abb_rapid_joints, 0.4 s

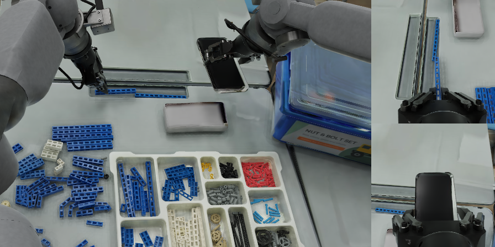R joints 37 62 -93 69 139 -35 31, 700 -166 123, 42 5 -91, 11 -99 -1, 83. L joints -7 -75 38 -31 -4 10 68, 687 93 30, 10 -41 -90, -99 -7 -8, 8. Camera 9 196 864, 55 -27 -79, -15 -96 22
T_ROB_R: MoveAbsJ [37.2,61.7,-93.1,68.6,139.2,-34.6,30.7], vmax, fine, tool0;
T_ROB_R: g_MoveTo 82.9;
T_ROB_L: MoveAbsJ [-7.4,-75.2,38.1,-30.9,-3.9,9.5,68.1], vmax, fine, tool0;
T_ROB_L: g_MoveTo 8.0;

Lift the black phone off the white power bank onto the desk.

T_ROB_R: MoveAbsJ [31.0,68.5,-95.3,53.7,139.3,-34.3,25.7], vmax, fine, tool0;
T_ROB_R: g_MoveTo 42.0;
T_ROB_L: MoveAbsJ [-7.2,-73.6,39.9,-33.5,-6.3,10.2,69.7], vmax, fine, tool0;
T_ROB_L: g_MoveTo 0.0;
